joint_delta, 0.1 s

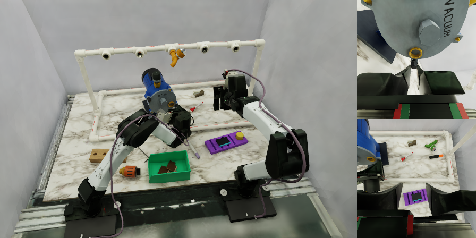R joints 6 61 49 -17 5 3, 334 -279 222, 87 2 -50, 2 -100 0, 66. L joints -55 142 84 57 -69 -71, 451 -83 107, 97 24 0, 8 -34 94, 16. Camera -425 22 886, 71 -9 -70, -12 -99 0

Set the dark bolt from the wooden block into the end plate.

L515499497502534503484
